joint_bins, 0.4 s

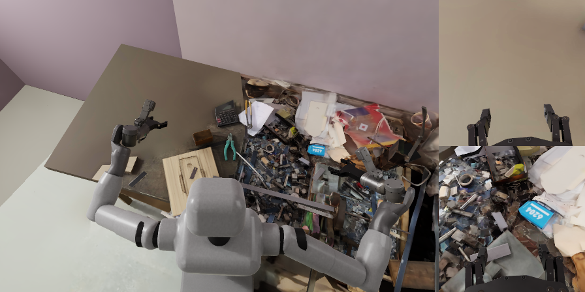R joints -46 63 61 -87 34 27 73, 365 -520 133, 66 45 -60, 56 -83 0, 71. L joints -34 57 18 -98 -63 61 -1, 570 332 124, 75 -22 -62, -30 -95 -3, 72. Camera -120 -5 1155, 48 2 -88, 5 -100 0

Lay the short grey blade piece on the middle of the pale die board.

108 167 107 154 143 71 128 199 55 136 209 152 166 134 57 255
